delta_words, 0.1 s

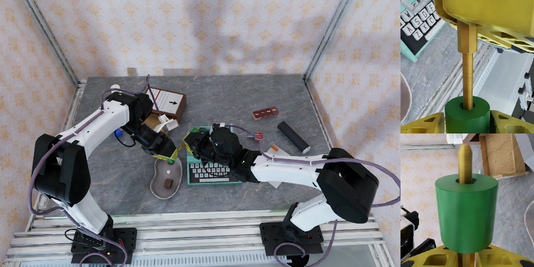R -38 685 429, -75 35 55, 28 94 -21, 9. L -83 682 368, 70 63 -33, 52 -77 -37, 28. Camera 866, 1 83 56, 100 -1 0

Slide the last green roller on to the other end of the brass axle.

R up 2 away 1 tipleft 1 close 9 L right 13 up 1 away 20 tipaway 2 ccw 1 tipright 1 close 2
